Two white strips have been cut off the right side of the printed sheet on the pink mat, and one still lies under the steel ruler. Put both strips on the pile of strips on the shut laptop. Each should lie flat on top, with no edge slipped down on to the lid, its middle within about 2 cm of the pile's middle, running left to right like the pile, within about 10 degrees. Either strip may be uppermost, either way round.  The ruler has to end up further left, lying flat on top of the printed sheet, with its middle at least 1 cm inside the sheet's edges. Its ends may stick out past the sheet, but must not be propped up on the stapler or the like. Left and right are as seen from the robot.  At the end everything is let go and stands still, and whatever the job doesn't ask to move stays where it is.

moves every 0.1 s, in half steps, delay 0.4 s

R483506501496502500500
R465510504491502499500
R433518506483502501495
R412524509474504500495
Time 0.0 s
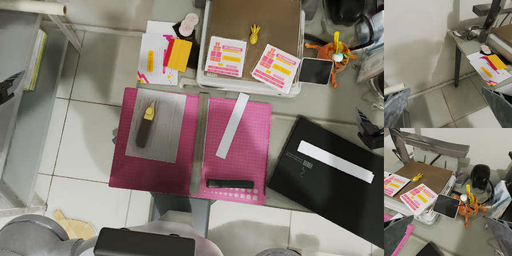C579 R599666296483557580597496524082e592633169 L398668319538557572588502452083e374645197

R387528511463506500493
R377530511456508499495
R367532508449504498493e562446643
R361540504439506495495e560432688
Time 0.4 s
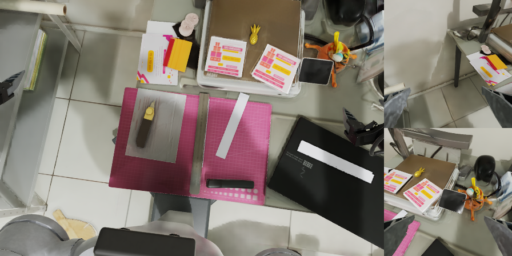C579 R593668297486563576598498520080e592633170 L398668319538557572588502452083e374645197

R345556494429508495493e543438730
R327566486420510497495e517448766
R314572476418508496493e486452780
R312570471419506493495e451452775
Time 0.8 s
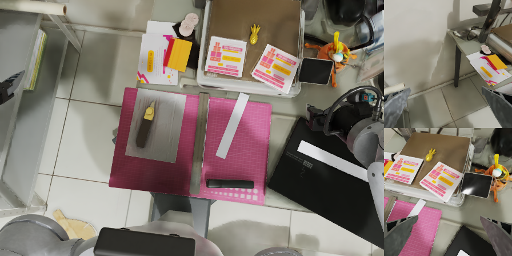C579 R572674299490582557599505510070e601630189 L398668319538557572588502452083e374645197

R323564471438500492493e429464732
R348552484466496492495e425560666
R384544488486496497494
R391548479490498507500
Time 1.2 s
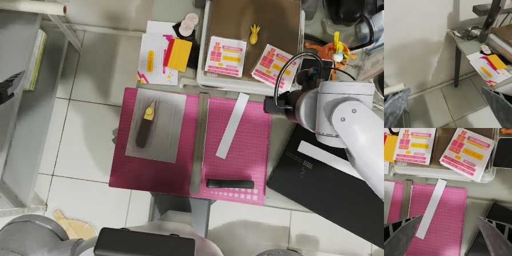C579 R553681300491595531600510499063e606623217 L398668319538557572588502452083e374645197

R424532484
R446522490e468482537
R472512496e483476520
R494500502
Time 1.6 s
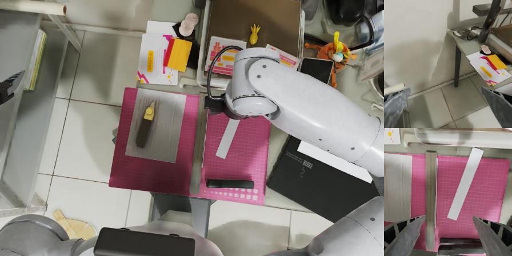C579 R521693296495600502600505494054e592627253 L398668319538557572588502452083e374645197

hold
hold
hold
R496518495499500498495
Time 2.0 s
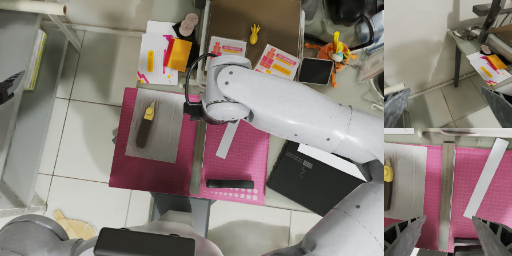C579 R512696294494600500600506495053e587626260 L398668319538557572588502452083e374645197

R493536490501502497495
R486570478498506496490
R480594469497508493492e473522524
R479608461495504493494e468526527
R482608467498502494500
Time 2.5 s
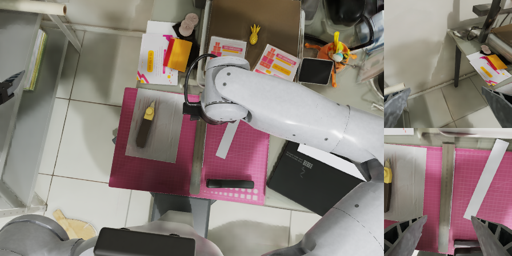C579 R512698294495600501600505495049e586627261 L398668319538557572588502452083e374645197

R486596473
R488582477
R495560487
R498546490
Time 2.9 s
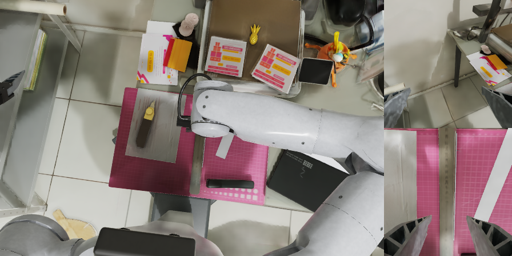C579 R509717289499600502599501489039e582632264 L398668319538557572588502452083e374645197

R498528496
R498518496
R499508498
R499504498
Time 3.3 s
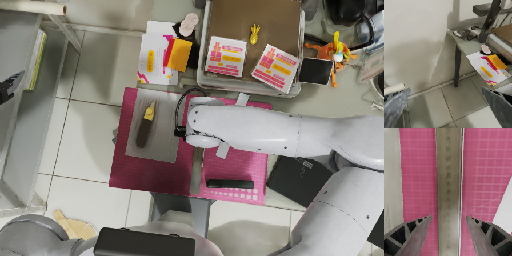C579 R507731286500600501599500489039e578639266 L398668319538557572588502452083e374645197

R500502500500500500487
R500502500500500500487
R500502500500500500484
R499502498500500500487e498492505
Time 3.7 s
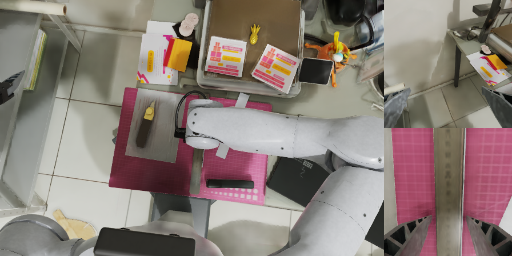C579 R507735286500600500599500489039e577641266 L398668319538557572588502452083e374645197

R499502498500500500488e498492505
R500500500500500500488
hold
hold
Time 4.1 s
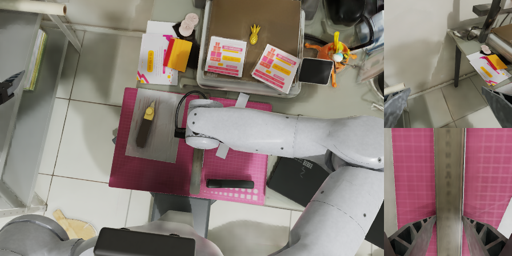C579 R507735286500600500599500489030e577641266 L398668319538557572588502452083e374645197

R497486499
R493470499
R463468500
R435474501501502502490
R414484497501502502490
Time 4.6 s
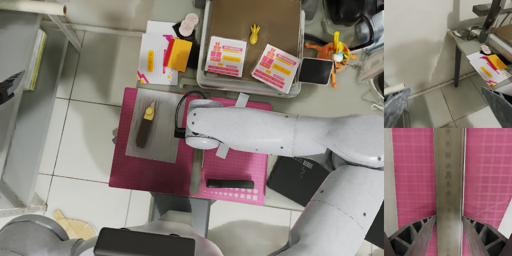C579 R507735286500600500599500489030e577640267 L398668319538557572588502452083e374645197

R407492496500506500490
R410500492
R414504493501500502490
R444516495
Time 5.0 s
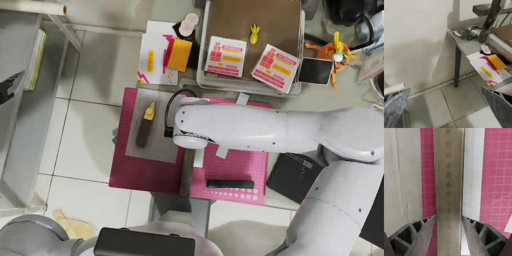C579 R500730285500600499599500487030e573639270 L398668319538557572588502452083e374645197

R470526495
R490522498
R497514497
R498506501500500500514
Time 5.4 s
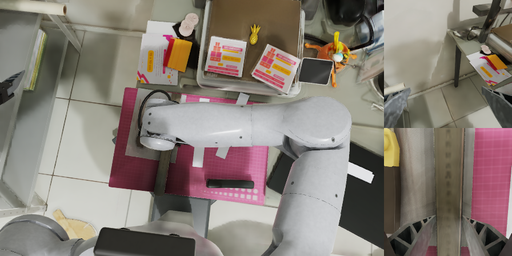C579 R482731284500600500599500484030e558644276 L398668319538557572588502452083e374645197

R498502501500500500510
R498498501500500500506
hold
hold
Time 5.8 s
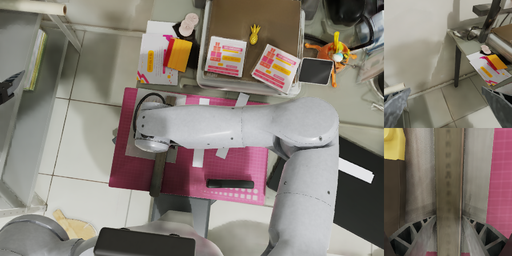C579 R480735284500600500599500484031e555646276 L398668319538557572588502452083e374645197

hold
R501480502
R501462502
R515436511
R533420516
R571432535503498501500
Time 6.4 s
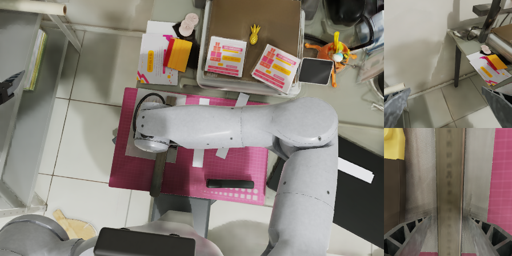C579 R480734284500600499599500484040e555646276 L398668319538557572588502452083e374645197

R602452546503494501500
R606468546
R593474541502500499500
R571482529
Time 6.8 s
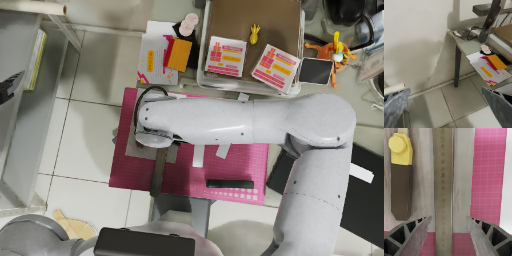C579 R482723284500600499599500484040e558640277 L398668319538557572588502452083e374645197

R553486523
R528494510
R510498504e506488498
Re501490502
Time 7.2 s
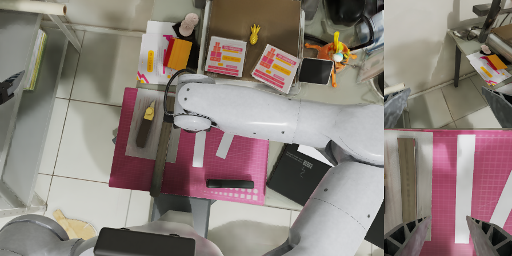C579 R503715293500600500599500489040e575633270 L398668319538557572588502452083e374645197

hold
hold
hold
R500516504
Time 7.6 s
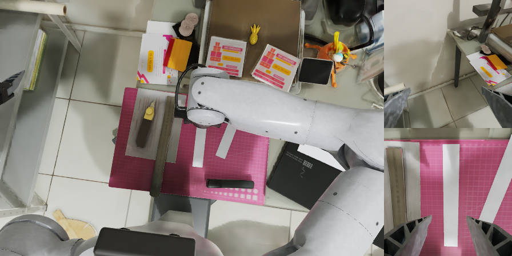C579 R508714295500600500599500488040e579631267 L398668319538557572588502452083e374645197

R501530508
R502554510
R502570510
R502570504
R502562499
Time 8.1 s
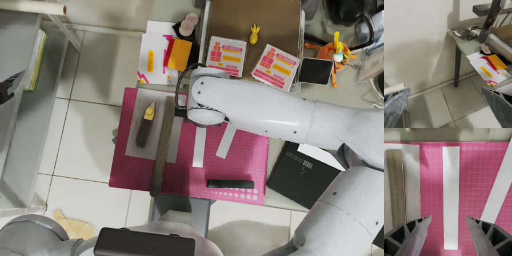C579 R508716296500600500599500488040e578631267 L398668319538557572588502452083e374645197

R501548497
R500538496
R499526498
R501518497
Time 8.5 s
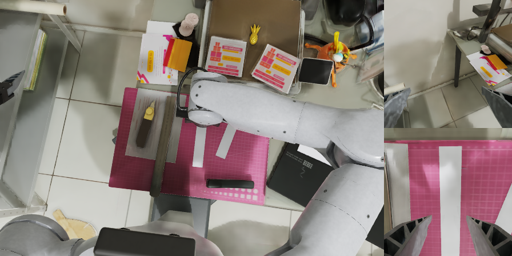C579 R508728298500600501599500488040e576636268 L398668319538557572588502452083e374645197

R500510500
R500506500
R501506497500498500485
R501506497500498500485
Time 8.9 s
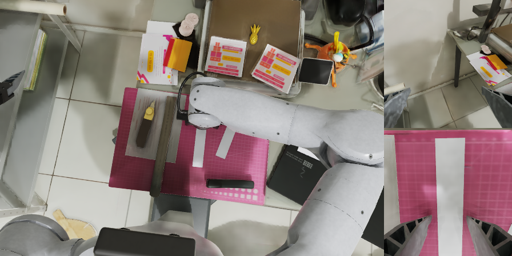C579 R508735298500600500599500488040e575640268 L398668319538557572588502452083e374645197

R500506496498500501482
R505502496497500499489
R505500496499500498491
R503498497499500498491
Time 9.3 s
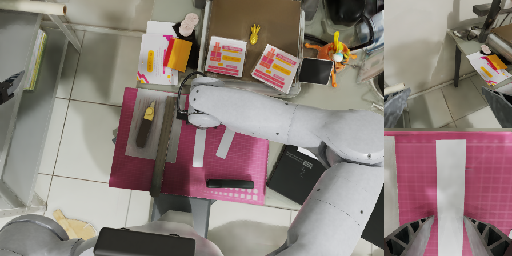C579 R508735299500600501599500489033e574640269 L398668319538557572588502452083e374645197

R502498499500500500491
Re505506496
hold
hold
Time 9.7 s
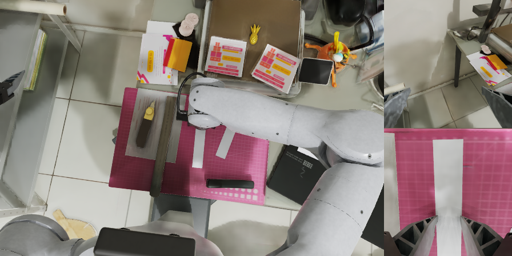C579 R508735298500600500599500489025e574640269 L398668319538557572588502452083e374645197

hold
hold
hold
hold
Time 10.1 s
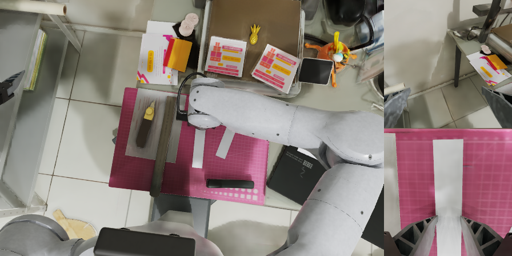C579 R508735298500600500599500489025e575641268 L398668319538557572588502452083e374645197

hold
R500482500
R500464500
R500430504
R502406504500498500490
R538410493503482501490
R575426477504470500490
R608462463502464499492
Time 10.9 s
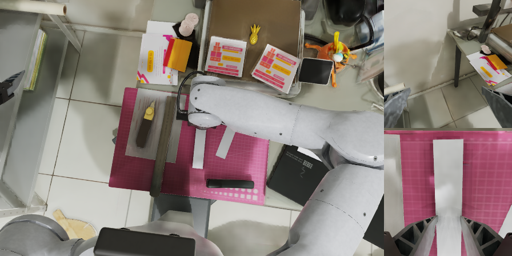C579 R508730297500600499599500489025e577638267 L398668319538557572588502452083e374645197

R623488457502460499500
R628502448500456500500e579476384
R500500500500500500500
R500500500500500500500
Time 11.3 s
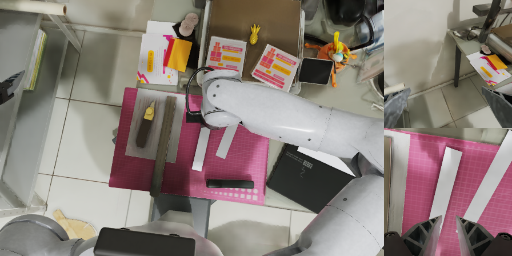C579 R515715294500600499600500503015e584630262 L398668319538557572588502452083e374645197

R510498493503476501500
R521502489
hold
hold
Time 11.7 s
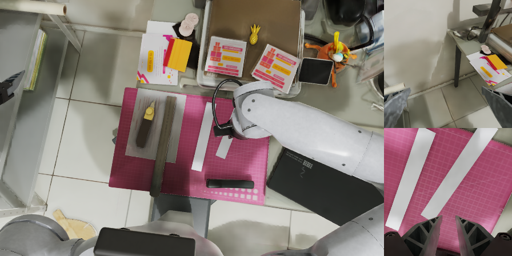C579 R531714288500600500597500525015e596626248 L398668319538557572588502452083e374645197

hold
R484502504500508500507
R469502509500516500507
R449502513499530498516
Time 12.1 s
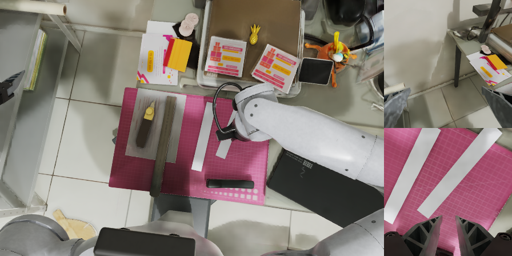C579 R533714287499600500595500530015e597626247 L398668319538557572588502452083e374645197

R433502517499546498513
R425502518500548500510
R426504516500548500505
R440504512499534498500
R452502509499518498500
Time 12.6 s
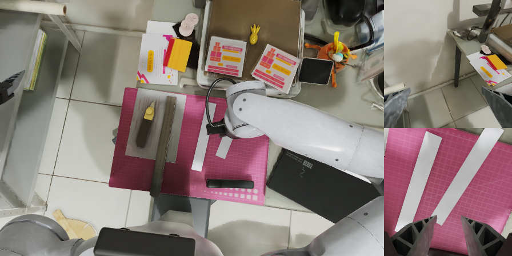C579 R525714289500600500600500510030e592626253 L398668319538557572588502452083e374645197

R472500505500508500500
R489500500
hold
hold
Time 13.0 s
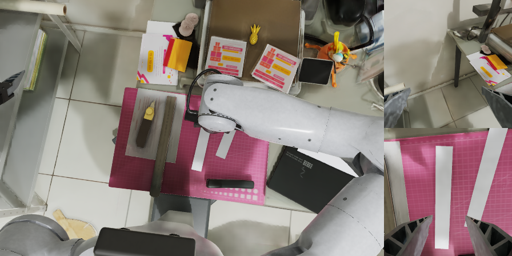C579 R513714292500600500598500479037e584628263 L398668319538557572588502452083e374645197

R500516504
R501532508
R502554506
R502568506
R503568501
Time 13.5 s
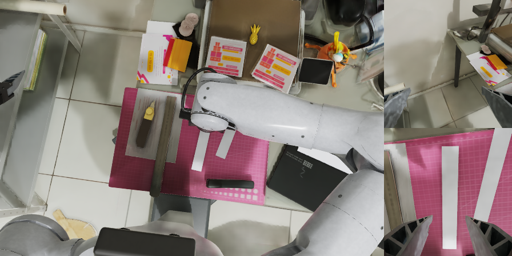C579 R511715293500600500597500477037e581629265 L398668319538557572588502452083e374645197

R501560497
R498546496
R498536496e495532498
R499526498e498528494
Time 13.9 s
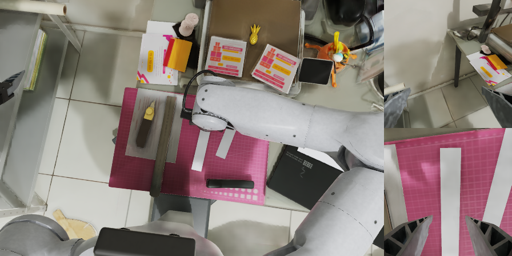C579 R511725295500600501597500477037e579633266 L398668319538557572588502452083e374645197

R498520494
R499510498
R499506498
R499506498500500500487
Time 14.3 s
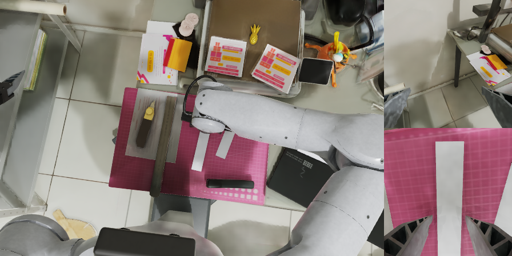C579 R511734295500600500597500477037e578638266 L398668319538557572588502452083e374645197

R499506498500500500487
R501502497500500500482
R501502497500500500488
R501500497500500500491
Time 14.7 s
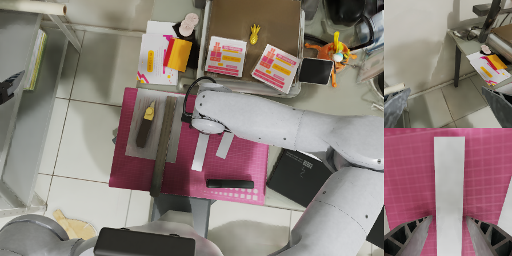C579 R511735295500600500597500477036e578640266 L398668319538557572588502452083e374645197

R501498497500500500491
R502498499500500500491
hold
hold
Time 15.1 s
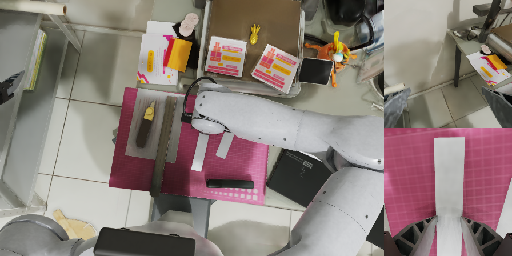C579 R511735295500600500597500477025e578640266 L398668319538557572588502452083e374645197

hold
R500482500
R500466500
R500434504
R502410504500498500490
R533410495503482501490
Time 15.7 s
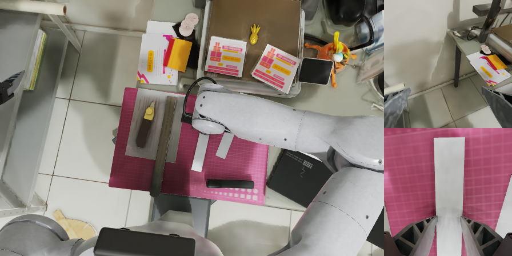C579 R511735294500600500597500477025e578639266 L398668319538557572588502452083e374645197

R566422481503466501490
R601456466502460499490
R618486461502454499490
R625502452500450500490
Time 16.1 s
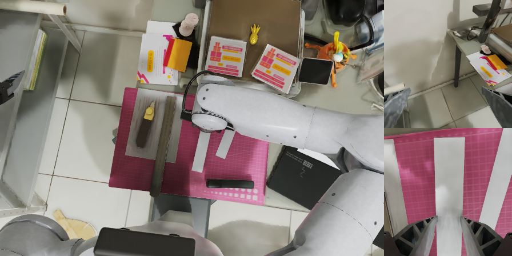C579 R512721293500600499598500481025e582634263 L398668319538557572588502452083e374645197

R624502450500448500490
R623502448499446498490e546456378
R623502446497446499490e518384410
R631492451499442498490e508382410
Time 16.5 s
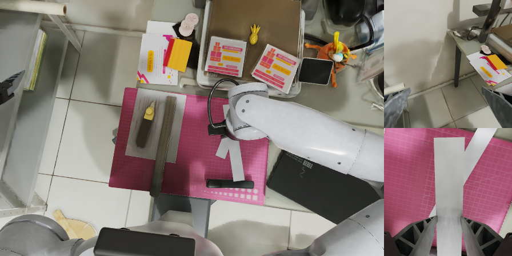C579 R528713288500600500599500511025e594627250 L398668319538557572588502452083e374645197

R653488446501428497490e494374403
R676488428497422497490e477354410
R697490411494416496490e458338426
R706488398490420491490e449348441
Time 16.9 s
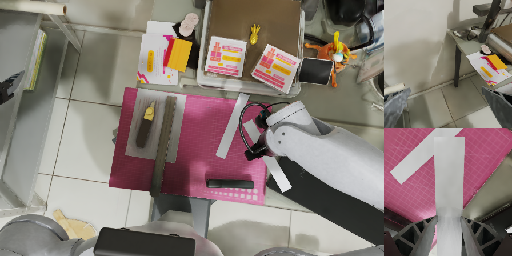C579 R551715278499600501586501550025e603618229 L398668319538557572588502452083e374645197

R708484391486432488490e449372450
R672480408488454488490e458412463
R610482452495484489490
R538492488
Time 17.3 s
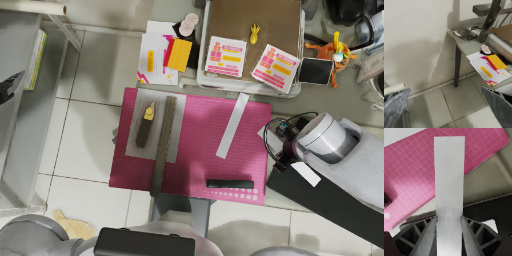C579 R563716276496600507569498572025e602604222 L398668319538557572588502452083e374645197

R512496497
hold
hold
hold
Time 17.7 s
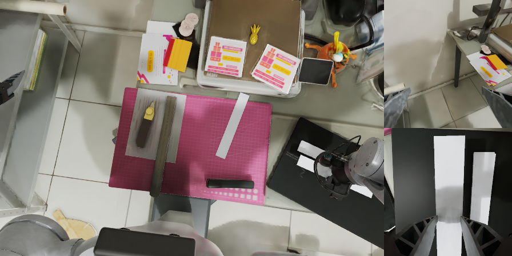C579 R593715261500600500542500591025e595587216 L398668319538557572588502452083e374645197

hold
R513512514
R522526532
R528546547499504503490
R531560552
R520562533
R506558508
